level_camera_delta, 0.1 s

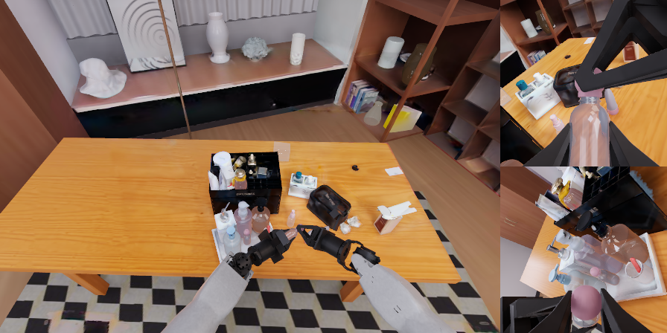R 170 745 411, -68 31 67, 59 77 25, 23. L 130 771 401, 80 21 57, 51 29 -81, 29. Base. Camera 999, 0 73 68, 100 0 0

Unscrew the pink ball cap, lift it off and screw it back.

R501499501500501500477 L498501502501499501517 B500500500
